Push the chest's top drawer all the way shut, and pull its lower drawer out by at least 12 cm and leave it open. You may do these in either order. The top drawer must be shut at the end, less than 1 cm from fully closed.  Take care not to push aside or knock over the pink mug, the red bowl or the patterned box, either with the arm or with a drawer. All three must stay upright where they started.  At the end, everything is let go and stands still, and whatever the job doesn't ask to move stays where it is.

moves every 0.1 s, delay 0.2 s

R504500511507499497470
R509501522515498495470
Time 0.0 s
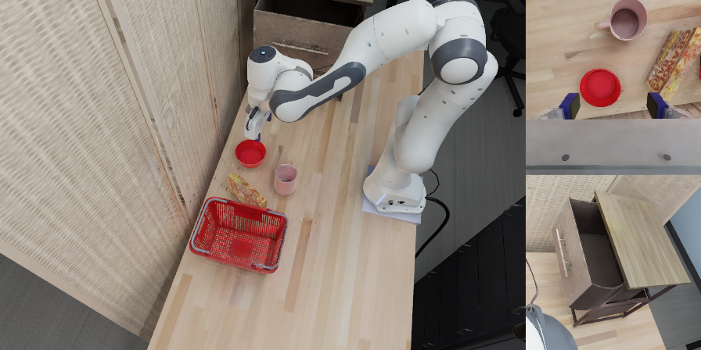C558 R498742451501600499541500591080e604635429

R515501535520498493483
R518501542522499492500
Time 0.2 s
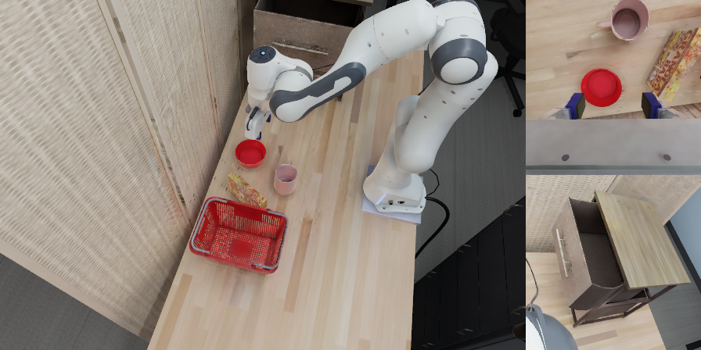C558 R499742452502600502540497591060e604635429

R516501535517499494500
R517500537518499494500
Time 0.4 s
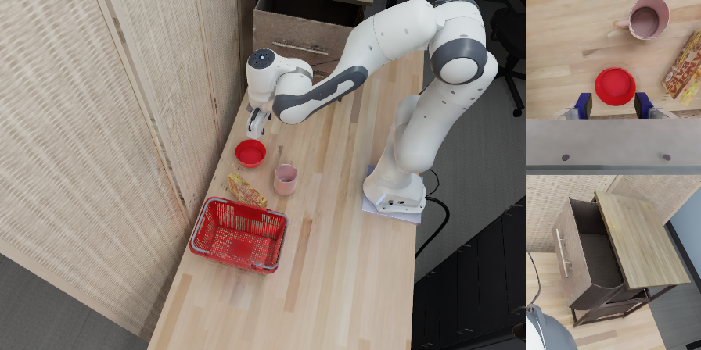C558 R501742457505599513538486591050e604635429

R518500539519499494500
R516500533517500495500
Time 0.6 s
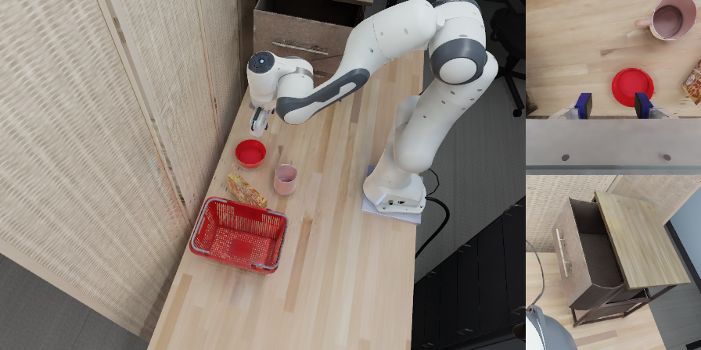C558 R504742463509597522537477590050e604635428

R517500535517500494500
R518500538519499494500
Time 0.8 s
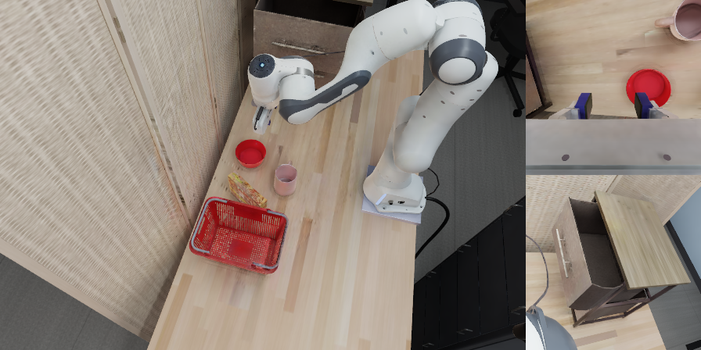C558 R506742468511595530535468588050e604635428

R515500533516499495500
R516501535517499494500
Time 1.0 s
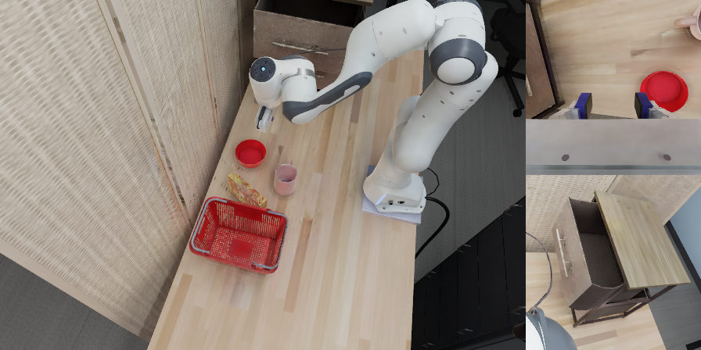C558 R508742473514591538533460585050e604635428

R517501538519499494500
R515500533517499495500
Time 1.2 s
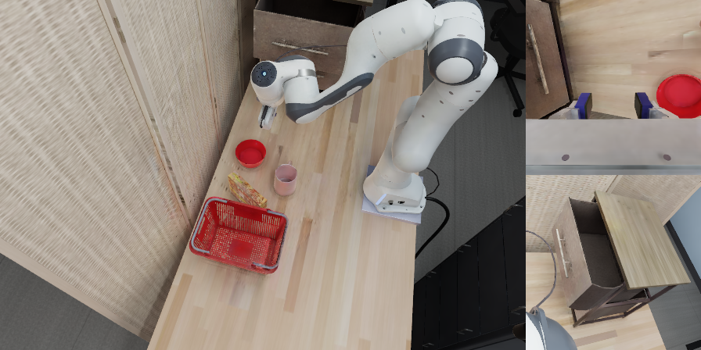C558 R511743479516588546531452582050e603635429

R515501535518499494500
R516500539519499494500
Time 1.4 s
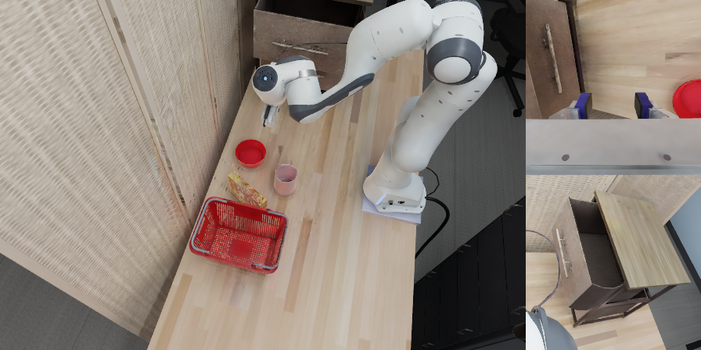C558 R514743484518583553529444577050e603635429

R513499533517499495500
R514500536517499495500
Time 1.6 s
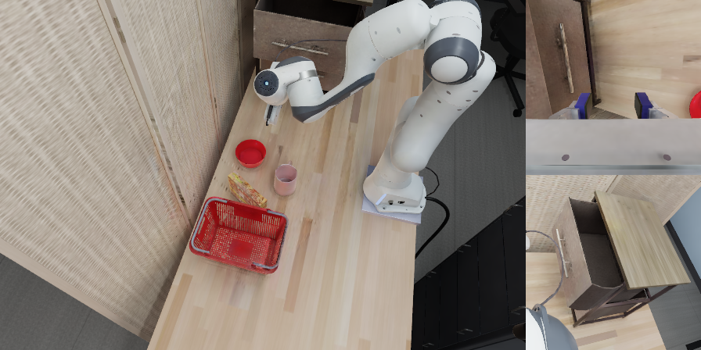C558 R516743489520577560526436573050e602635429

R515500539519499494500
R513499533517499495500
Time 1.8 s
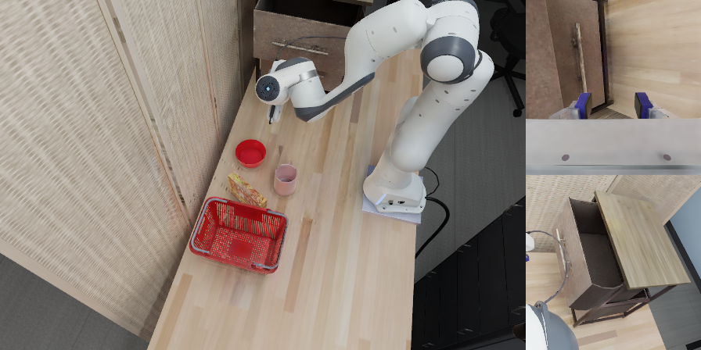C558 R518743495522571567523430567050e601635430

R513500536517499495500
R513500539519498494500
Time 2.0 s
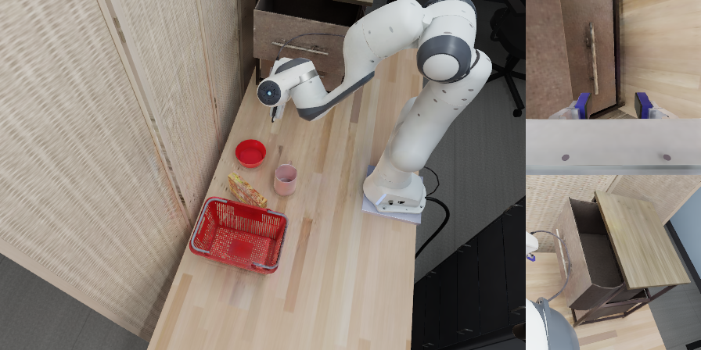C558 R521743500524564573520423561050e599635431

R511499534517498495500
R511500537518498495500
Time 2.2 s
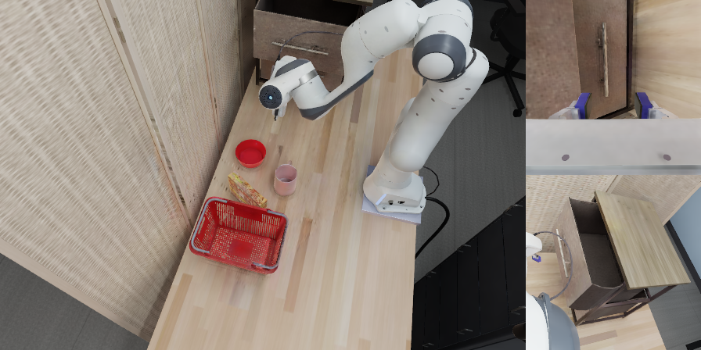C558 R522742505525557578517418554050e597636432

R511500540520498494500
R511499541516499496500
